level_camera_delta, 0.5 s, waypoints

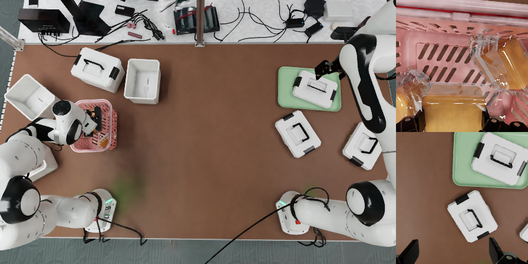R 517 825 381, 1 100 -7, 100 -1 -1, 89. L -573 1198 265, -9 100 -1, 14 0 -99, 68. Camera 1302, 0 98 19, 100 0 0

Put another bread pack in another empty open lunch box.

R500500500500500500501 L510415497500500500499
